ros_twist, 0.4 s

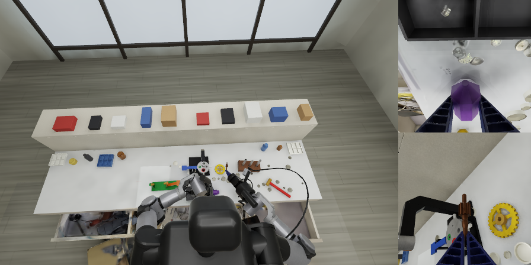R 400 -175 136, 84 34 -42, -15 -61 -78, 5. L 293 -83 17, 1 -34 -94, 100 3 0, 31. Camera 31 19 1317, 49 -2 -87, -5 -100 0

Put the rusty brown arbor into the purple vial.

right_twist: {linear: {x: -0.033, y: -0.005, z: -0.011}, angular: {x: -0.35, y: -0.43, z: 0.45}}
right_gripper: {position: 0.000}
left_twist: {linear: {x: 0.000, y: 0.000, z: 0.000}, angular: {x: 0.00, y: 0.00, z: 0.00}}
left_gripper: {position: 0.000}
